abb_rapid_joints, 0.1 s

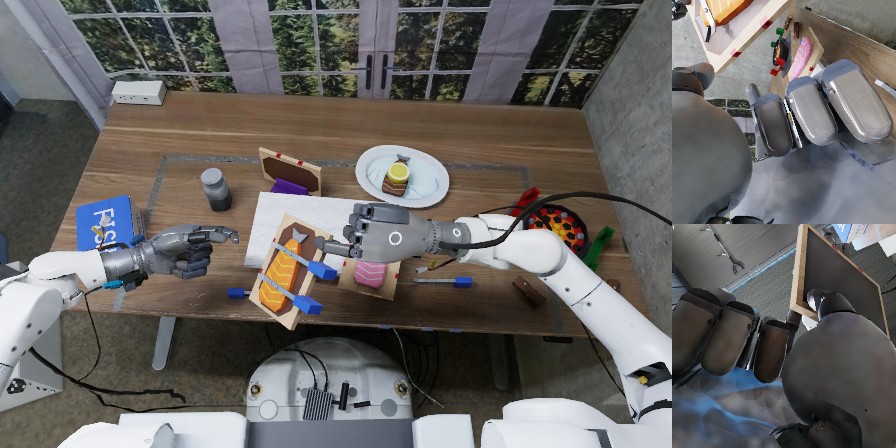R joints -52 -66 -14 -127 -71 37 -44, 330 6 351, 37 80 -47, 5 -53 -85, 8, tips -49 -152 232, -50 -168 231, -25 -143 134, -4 -144 128, 9 -151 122. L joints 89 60 -24 -117 -65 31 -42, 369 181 284, -30 -93 20, 41 -32 -85, 34, tips -84 137 223, -82 178 223, -40 140 131, -21 144 128, -4 149 121. Camera -2 -2 986, 50 -2 -86, -1 -100 1
T_ROB_R: MoveAbsJ [-52.0,-66.1,-13.6,-127.0,-70.9,37.4,-44.3], vmax, fine, tool0;
T_ROB_R: g_MoveTo 7.7;
T_ROB_R: Set_thumb [-49.2,-151.6,232.0];
T_ROB_R: Set_index [-49.8,-167.9,231.2];
T_ROB_R: Set_middle [-25.5,-143.4,134.4];
T_ROB_R: Set_ring [-3.6,-143.9,127.7];
T_ROB_R: Set_little [9.5,-151.0,121.8];
T_ROB_L: MoveAbsJ [89.5,60.2,-24.4,-117.2,-65.5,31.3,-42.0], vmax, fine, tool0;
T_ROB_L: g_MoveTo 34.1;
T_ROB_L: Set_thumb [-83.6,136.8,223.2];
T_ROB_L: Set_index [-81.5,178.3,223.3];
T_ROB_L: Set_middle [-40.2,140.1,131.2];
T_ROB_L: Set_ring [-20.7,144.4,128.0];
T_ROB_L: Set_little [-4.4,148.8,121.1];

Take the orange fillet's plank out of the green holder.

T_ROB_R: MoveAbsJ [-38.8,-60.3,-21.7,-124.9,-68.2,45.3,-39.6], vmax, fine, tool0;
T_ROB_R: g_MoveTo 0.0;
T_ROB_R: Set_thumb [-49.2,-151.4,232.0];
T_ROB_R: Set_index [-49.4,-167.2,230.9];
T_ROB_L: MoveAbsJ [95.1,57.4,-29.2,-117.2,-67.8,33.4,-45.8], vmax, fine, tool0;
T_ROB_L: g_MoveTo 36.4;
T_ROB_L: Set_thumb [-83.7,137.0,223.1];
T_ROB_L: Set_index [-81.2,177.8,223.1];
T_ROB_L: Set_ring [-20.7,144.4,128.1];
T_ROB_L: Set_little [-4.4,148.8,121.0];
